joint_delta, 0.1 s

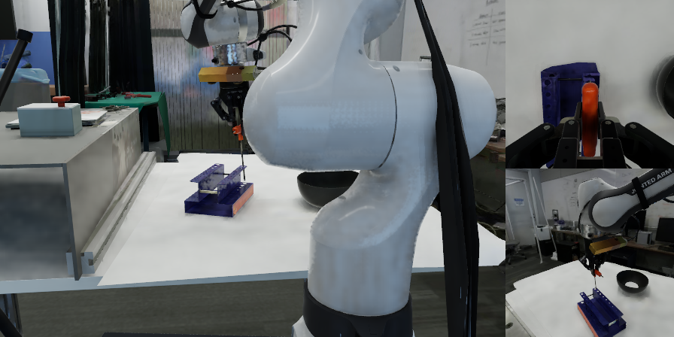R joints 13 28 5 -88 -11 118 32, 673 183 178, 6 -10 -99, -18 -98 9, 18. Camera -444 99 358, 97 4 -25, 4 -100 0

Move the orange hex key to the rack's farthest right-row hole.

R499514500508502506499483
